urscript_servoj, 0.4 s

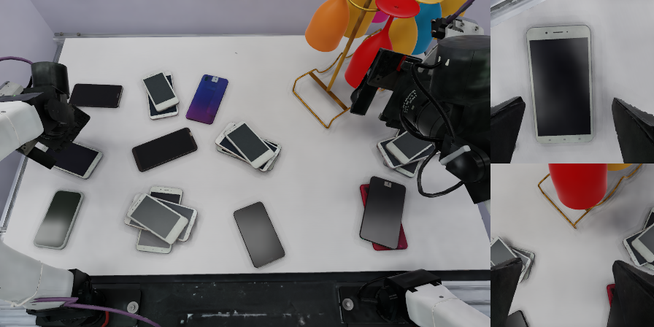R joints 13 62 66 -37 12 21, 316 -250 271, 85 -2 -53, -14 -97 -18, 90. L joints 8 98 61 -29 -35 -52, 349 418 65, 26 60 -76, 92 -40 0, 90. Camera -5 -6 704, 42 -1 -91, -1 -100 1
servoj([0.2316, 1.0904, 1.1469, -0.6437, 0.2119, 0.3660]) # right
rq_move(1) # right
servoj([0.1354, 1.7190, 1.0701, -0.5080, -0.6031, -0.9017]) # left
rq_move(2) # left

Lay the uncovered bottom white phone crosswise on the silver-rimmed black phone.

servoj([0.1489, 1.7302, 1.0004, -0.4189, -0.6377, -0.9138]) # left
rq_move(0) # left
